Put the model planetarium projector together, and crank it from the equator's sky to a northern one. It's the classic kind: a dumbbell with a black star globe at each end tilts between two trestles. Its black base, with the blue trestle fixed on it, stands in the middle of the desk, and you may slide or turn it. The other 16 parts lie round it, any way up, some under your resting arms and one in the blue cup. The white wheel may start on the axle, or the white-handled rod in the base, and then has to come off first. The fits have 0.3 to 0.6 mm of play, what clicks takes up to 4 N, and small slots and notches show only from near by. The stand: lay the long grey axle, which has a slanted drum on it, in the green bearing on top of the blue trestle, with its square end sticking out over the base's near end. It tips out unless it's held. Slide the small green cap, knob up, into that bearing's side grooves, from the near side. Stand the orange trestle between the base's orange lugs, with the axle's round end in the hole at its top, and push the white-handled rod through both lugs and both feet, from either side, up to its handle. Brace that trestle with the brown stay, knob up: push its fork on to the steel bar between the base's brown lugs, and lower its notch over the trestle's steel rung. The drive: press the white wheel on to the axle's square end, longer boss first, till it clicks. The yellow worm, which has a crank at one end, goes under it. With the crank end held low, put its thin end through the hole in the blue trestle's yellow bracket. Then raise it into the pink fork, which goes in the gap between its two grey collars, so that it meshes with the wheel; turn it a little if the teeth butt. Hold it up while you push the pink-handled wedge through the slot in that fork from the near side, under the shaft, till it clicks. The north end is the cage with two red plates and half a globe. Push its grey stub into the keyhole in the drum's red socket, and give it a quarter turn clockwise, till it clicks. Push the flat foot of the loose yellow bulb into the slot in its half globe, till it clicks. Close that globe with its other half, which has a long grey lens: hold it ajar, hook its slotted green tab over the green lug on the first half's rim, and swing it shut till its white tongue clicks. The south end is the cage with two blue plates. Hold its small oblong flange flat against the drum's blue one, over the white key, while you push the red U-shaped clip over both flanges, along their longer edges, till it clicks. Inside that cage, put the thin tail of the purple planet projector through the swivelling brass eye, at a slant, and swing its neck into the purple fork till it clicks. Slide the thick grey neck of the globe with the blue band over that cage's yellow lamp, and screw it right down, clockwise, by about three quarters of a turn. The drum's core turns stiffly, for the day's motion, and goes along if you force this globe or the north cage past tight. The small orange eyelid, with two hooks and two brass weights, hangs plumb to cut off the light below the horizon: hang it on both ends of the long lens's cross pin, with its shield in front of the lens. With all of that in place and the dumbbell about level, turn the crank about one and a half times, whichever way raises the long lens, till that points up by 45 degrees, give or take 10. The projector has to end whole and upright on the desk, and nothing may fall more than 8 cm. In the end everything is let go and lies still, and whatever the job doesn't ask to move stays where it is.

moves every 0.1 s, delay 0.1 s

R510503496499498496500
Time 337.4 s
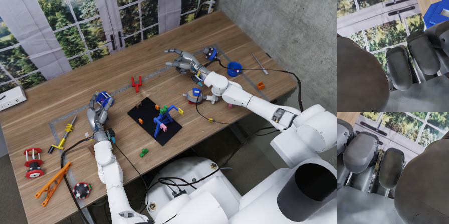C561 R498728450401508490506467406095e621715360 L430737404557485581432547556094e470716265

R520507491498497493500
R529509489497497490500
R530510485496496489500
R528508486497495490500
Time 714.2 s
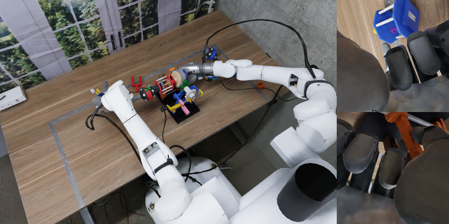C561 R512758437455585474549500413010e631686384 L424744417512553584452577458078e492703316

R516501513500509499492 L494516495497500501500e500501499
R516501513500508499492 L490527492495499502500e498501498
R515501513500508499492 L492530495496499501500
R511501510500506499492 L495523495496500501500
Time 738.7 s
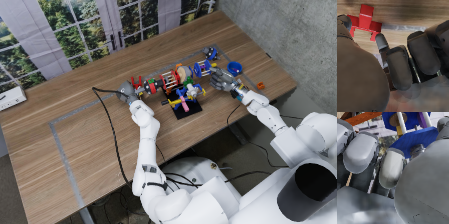C561 R546726434407462500526436428067e632722317 L458770439522583551408500540041e484712300

L502509501
L502508502
L501505502
L500503501500500499482
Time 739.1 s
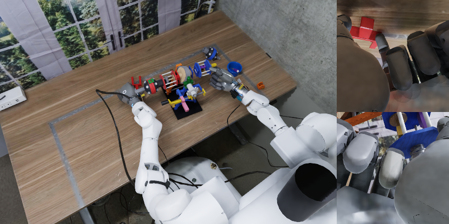C561 R546726434407462500526436428067e632722317 L458772439521583551408500539041e485712302

L500501500500500499482
L500500500500499500494
hold
hold
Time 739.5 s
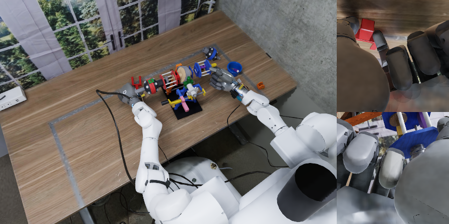C561 R546726434407462500526436428067e632722317 L458773440522583551408500539024e486712302

hold
hold
L500501499500500500488
L500502499500500500488
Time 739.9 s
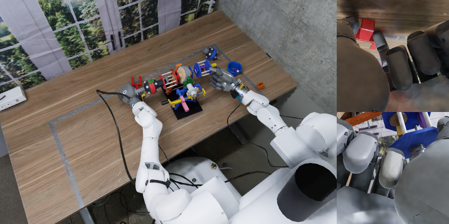C561 R546726434407462500526436428067e632722317 L458773440521583551408500539021e486712302

L500501500500500500485
L500501500500500499488
L500501500500500499489
L500501500500500500489
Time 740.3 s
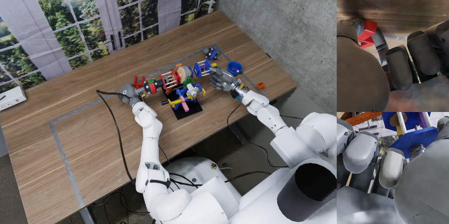C561 R546726434407462500526436428067e632722317 L458773440521583551408500539014e486712302

hold
hold
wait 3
L495498496
L490494492
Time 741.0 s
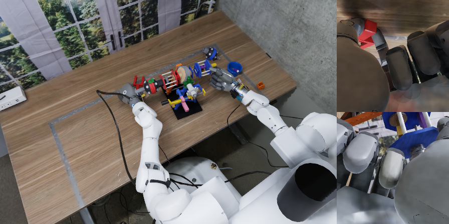C561 R546726434407462500526436428067e632722317 L458773440521583551408500539013e485712302

L481488486499500500490
L475482483499501501490
L473477477493503504490
L476474471488504507490
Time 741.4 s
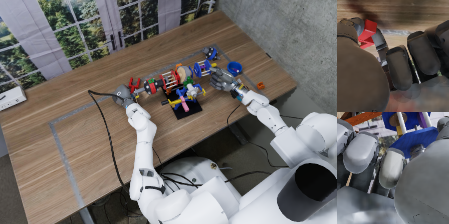C561 R546726434407462500526436428067e632722317 L451770433521586547409501540013e479713296

L485473475486506509490
L494476478486507509490
L497479480485508509490
L495481479485507509490
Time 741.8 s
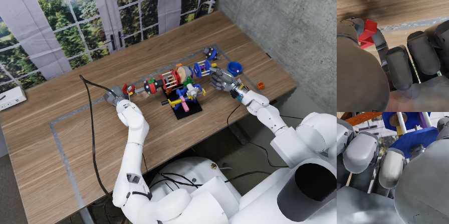C561 R546726434407462500526436428067e632722317 L444762421514596526412500547013e467708290

L494481479485507509490
L495482479485507509490
L494483479485507509490
L494484479484507509490
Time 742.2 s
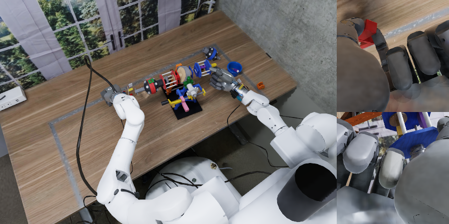C561 R546726434407462500526436428067e632722317 L441757410502600499417502556013e457699291

L494485479484508509490
L494485480485508509490
L493486478485507510490
L494487478484507509490
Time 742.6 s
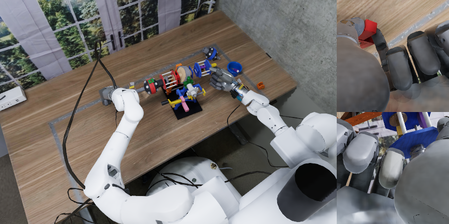C561 R546726434407462500526436428067e632722317 L439753401490597479422505562013e451691292

L495488478484508509490
L493488478484507509490
L493489478484507509490
L493490478484507509490
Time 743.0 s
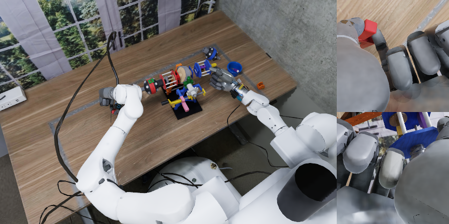C561 R546726434407462500526436428067e632722317 L436749390473586456427512568013e447683295

L493491478484507509490
L494491477484507509490e493477508
L494492477484507509490e489459514
L492492478484507509490
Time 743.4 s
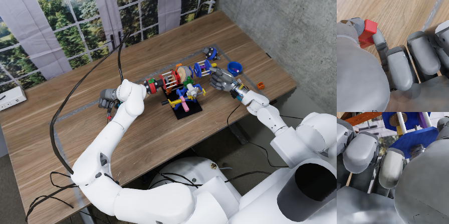C561 R546726434407462500526436428067e632722317 L434747381462572442431520570013e445676297

L491492487490505507490
L493494489492504506490
L496498487491504505490e500475512
L496498488492504505490
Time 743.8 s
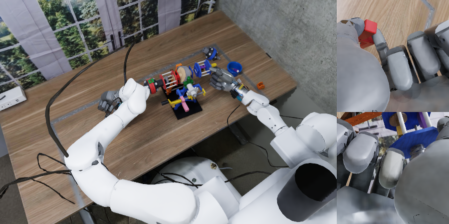C561 R546726434407462500526436428067e632722317 L432746375452559435434525571013e443664302

L495500495496502504490
L498505498e503490508
L500507499e503488509
L498505499499501502490
